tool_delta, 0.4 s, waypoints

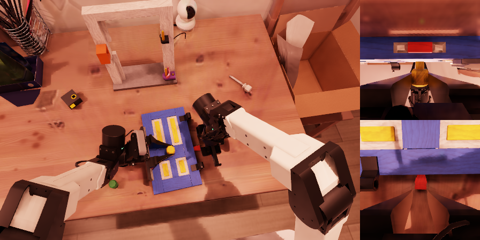R 79 736 228, -16 99 -4, -20 1 98, 23. L -30 710 207, 92 34 20, -21 -1 98, 26. Camera 752, 0 91 40, 100 0 0

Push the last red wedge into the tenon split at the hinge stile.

R496501497499501500499 L516497501499505495474
